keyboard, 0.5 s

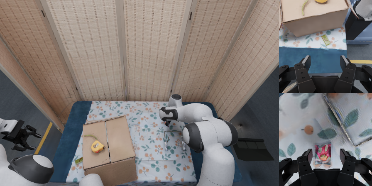R 269 1078 646, 0 100 -3, -54 -3 -84, 55. L -594 809 346, 50 86 0, 1 0 -100, 60. Camera 1132, 1 74 68, 100 -1 0

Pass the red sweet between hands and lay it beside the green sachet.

R> a1 f16
